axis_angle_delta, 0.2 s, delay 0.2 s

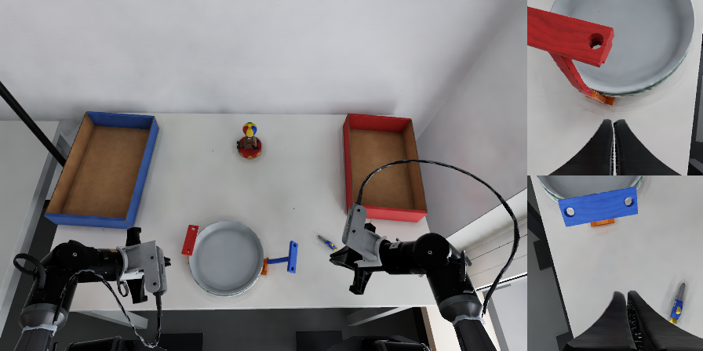R 187 -180 143, 14 57 -81, 94 -33 -6, 6. L 179 196 121, 25 -50 -83, -96 -22 -15, 5. Camera -3 1 850, 48 -3 -87, 1 -100 3

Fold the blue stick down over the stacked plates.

right position: -0.1 1.4 -1.2; rotation: -0.35 -0.55 0.76 1.4; gripper: 0.7
left position: 3.7 -1.3 -1.1; rotation: -0.75 0.56 0.34 17.8; gripper: 0.5
